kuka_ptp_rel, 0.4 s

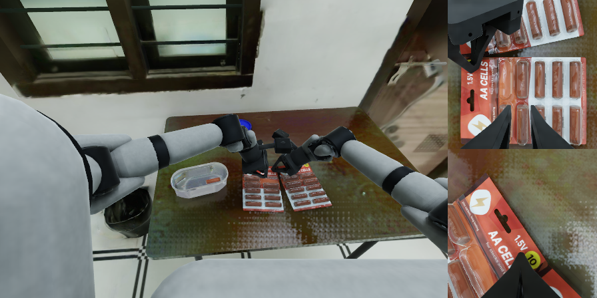R joints -23 31 -31 -82 15 40 -49, 549 -111 15, 15 61 -78, 77 -56 -30, 0. L joints -41 23 -61 -92 3 40 -49, 486 -57 74, -2 -46 -89, -100 3 0, 18. Torso joints 659. Base. Camera 64 61 613, 70 0 -72, 0 -100 0

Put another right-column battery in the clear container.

L: PTP_REL {A1 0.82, A2 -1.98, A3 -0.15, A4 2.09, A5 -0.94, A6 0.00, A7 0.40}
L: GRIP(17.4)
